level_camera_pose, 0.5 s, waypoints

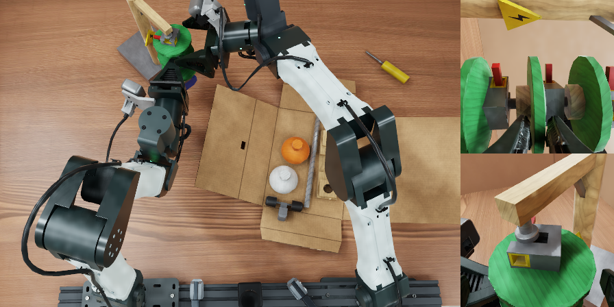R -123 680 466, -96 26 9, 12 10 99, 94. L -152 719 435, 6 2 100, 0 -100 2, 9. Camera 890, -4 95 32, 100 5 0
R469670367404526509512510599094 L462680359506502600500400502009

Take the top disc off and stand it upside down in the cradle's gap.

R463670368406528520523509597095 L462680359506502600500400502000
